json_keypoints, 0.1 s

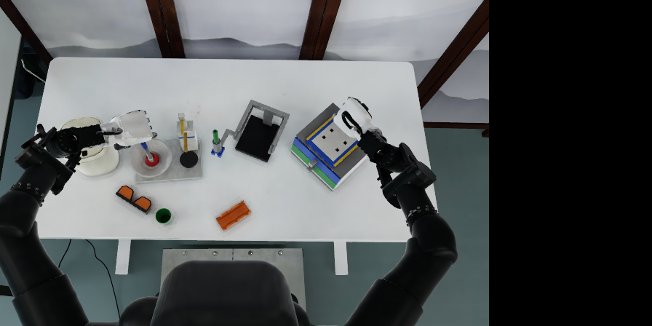R 574 -356 133, 13 -12 -98, 72 69 1, 58, tips -55 115 179, -60 191 193, -61 125 142, -81 131 131, -100 135 121. L 516 237 145, 0 -1 -100, 40 -92 0, 60, tips 43 98 194, 50 183 206, 49 121 147, 71 121 140, 92 120 134. Camera 59 -41 1165, 36 -1 -93, 0 -100 1
{"right": {"points": [558.0, -341.6, 251.0, 546.0, -383.1, 132.5, 602.0, -329.0, 133.4], "thumb": [-55.1, 115.4, 178.9], "index": [-60.2, 191.2, 192.7], "middle": [-60.6, 125.3, 141.7], "ring": [-80.6, 130.7, 131.3], "little": [-100.4, 135.3, 121.4]}, "left": {"points": [516.2, 237.3, 265.2, 531.8, 200.0, 145.3, 499.7, 273.4, 145.0], "thumb": [43.4, 98.3, 194.3], "index": [49.7, 183.2, 206.3], "middle": [48.6, 120.5, 146.9], "ring": [70.6, 121.0, 139.8], "little": [92.1, 120.3, 134.1]}}

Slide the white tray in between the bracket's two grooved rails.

{"right": {"points": [547.8, -331.5, 248.2, 533.2, -374.5, 129.9, 591.3, -317.7, 130.0], "thumb": [-54.9, 115.9, 178.9], "index": [-60.3, 190.5, 192.9]}, "left": {"points": [516.3, 237.4, 265.2, 533.1, 197.1, 145.4, 498.5, 276.1, 145.0], "thumb": [43.5, 99.1, 194.3]}}
